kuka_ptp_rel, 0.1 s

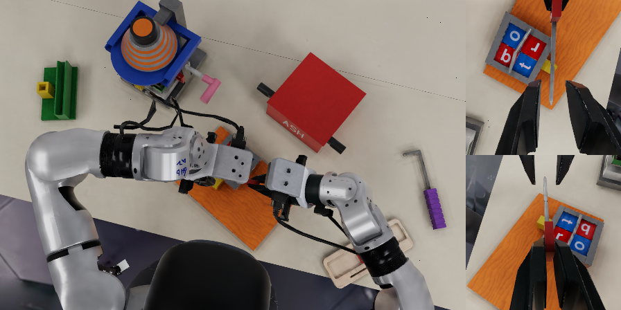R joints -42 -58 31 -17 36 27 56, 235 -35 97, 0 85 -52, 100 1 1, 6. L joints -97 52 -67 -23 -62 77 -28, 234 40 113, 2 -27 -96, -100 -2 -1, 22. Camera 85 -28 911, 23 5 -97, 21 -98 0

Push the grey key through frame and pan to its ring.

R: PTP_REL {A1 5.48, A2 -2.59, A3 -2.70, A4 -2.02, A5 0.99, A6 -1.66, A7 -2.40}
R: GRIP(0.0)
L: PTP_REL {A1 3.15, A2 2.61, A3 2.33, A4 -2.57, A5 -0.75, A6 -2.04, A7 2.67}
L: GRIP(38.0)
